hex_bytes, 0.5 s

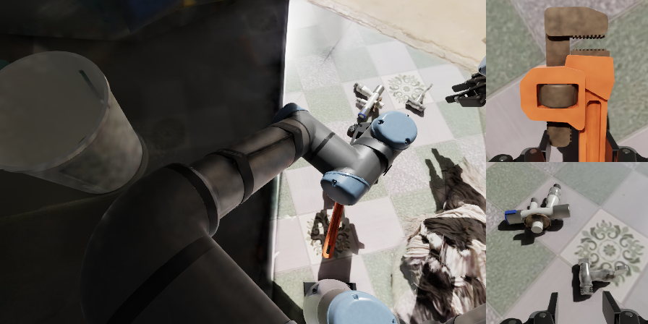R 602 688 477, -39 87 31, 62 0 78, 45. L 266 761 237, -1 100 0, 94 1 -34, 51. Camera 828, -1 93 36, 100 2 0

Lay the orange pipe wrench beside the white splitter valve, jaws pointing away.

8008008008008008007EC8C77AC764800800800DEE
